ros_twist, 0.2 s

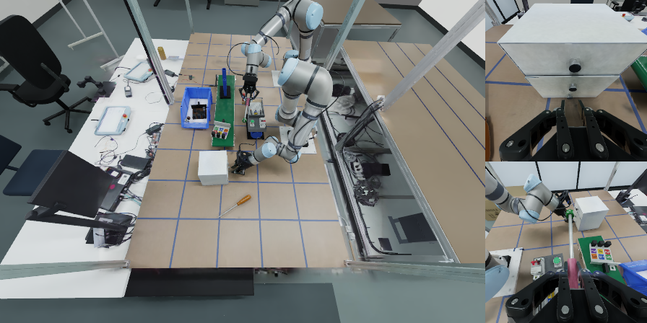R 397 283 266, 9 62 -78, 99 -14 0, 20. L 478 658 52, 65 4 -76, 6 -100 0, 31. Camera 461 1142 1032, -4 -49 -87, -100 0 5

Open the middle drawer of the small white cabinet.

right_twist: {linear: {x: 0.000, y: 0.000, z: -0.004}, angular: {x: 0.00, y: 0.00, z: 0.00}}
right_gripper: {position: 0.000}
left_twist: {linear: {x: 0.007, y: 0.003, z: -0.009}, angular: {x: 0.00, y: 0.00, z: 0.00}}
left_gripper: {position: 0.032}
